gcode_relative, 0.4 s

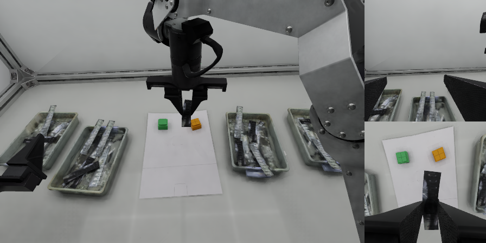R 348 -32 158, 0 0 -100, -11 -99 0, 21. L 240 284 206, 100 -5 0, -5 -100 1, 88. Camera 35 -21 456, 69 0 -73, -3 -100 -3

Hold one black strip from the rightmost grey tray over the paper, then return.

T1 G91 G1 X-0.1 Y0.2 Z0.3 A0.0 B0.0 C0.0 S10.5
